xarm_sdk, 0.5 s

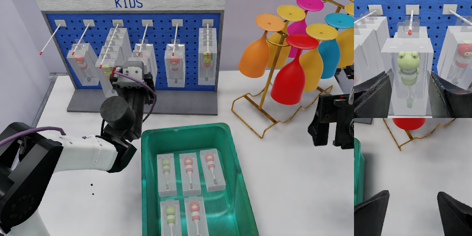R 256 -298 274, 85 7 -53, 9 -100 0, 66. L 459 132 252, 97 -3 25, -3 -100 0, 48. Camera -122 -4 751, 65 5 -76, 2 -100 -4
right.set_servo_cartesian([256.2, -297.7, 273.7, -179.8, -58.1, 4.8])
right.set_gripper_position(619)
left.set_servo_cartesian([458.7, 131.8, 251.8, -0.5, -75.2, 178.6])
left.set_gripper_position(455)

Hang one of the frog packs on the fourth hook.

right.set_servo_cartesian([256.3, -297.7, 273.7, -179.8, -58.0, 4.8])
right.set_gripper_position(620)
left.set_servo_cartesian([460.3, 130.5, 246.5, -1.9, -76.0, 179.9])
left.set_gripper_position(325)
